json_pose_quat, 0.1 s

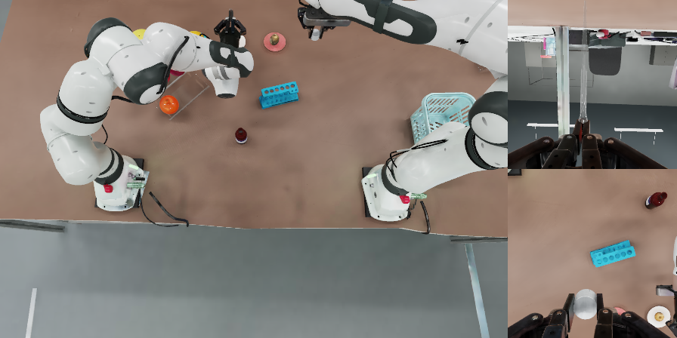R 373 -184 395, 1 1 -100, -2 100 1, 28. L 629 108 176, 100 1 7, -1 100 -4, 4. Camera -280 -21 1177, 26 1 -96, 4 -100 0
{"right": {"position": [0.373, -0.184, 0.395], "rotation": [0.003, -0.011, 1.000, 0.003], "gripper": 0.028}, "left": {"position": [0.629, 0.108, 0.176], "rotation": [0.732, -0.017, 0.681, -0.010], "gripper": 0.004}}

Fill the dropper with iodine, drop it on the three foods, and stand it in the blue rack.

{"right": {"rotation": [0.002, -0.011, 1.000, 0.002], "gripper": 0.000}, "left": {"position": [0.628, 0.113, 0.176], "rotation": [0.732, -0.021, 0.681, -0.004], "gripper": 0.000}}
